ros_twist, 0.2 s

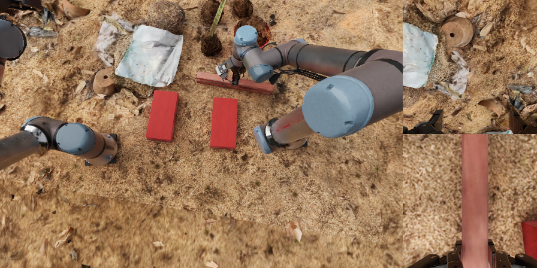R 273 -210 29, 0 0 -100, -96 28 0, 36. L 368 493 412, 49 -2 -87, 3 100 0, 88. Camera -243 -12 978, 27 -2 -96, -9 -100 -1

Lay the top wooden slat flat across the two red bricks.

right_twist: {linear: {x: -0.083, y: 0.084, z: 0.180}, angular: {x: 0.00, y: 0.00, z: 0.00}}
right_gripper: {position: 0.000}
left_twist: {linear: {x: 0.000, y: 0.000, z: 0.000}, angular: {x: 0.00, y: 0.00, z: 0.00}}
left_gripper: {position: 0.088}
